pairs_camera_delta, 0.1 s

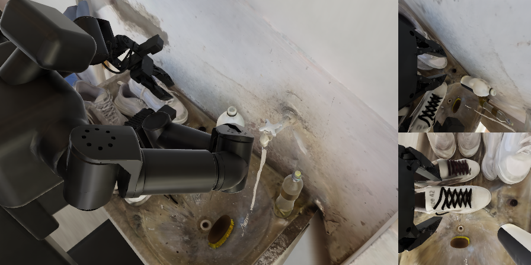R -164 115 1221, -1 58 81, 78 51 -36, 103. L -103 -145 1263, 62 47 63, -4 82 -58, 55. Camera 1137, 0 -58 -82

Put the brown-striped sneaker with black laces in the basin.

R: position x=+2 y=+4 z=+7 rotation rx=+0.0 ry=+0.3 rz=+0.0 grip=-1 | L: position x=+0 y=+0 z=+0 grip=+1
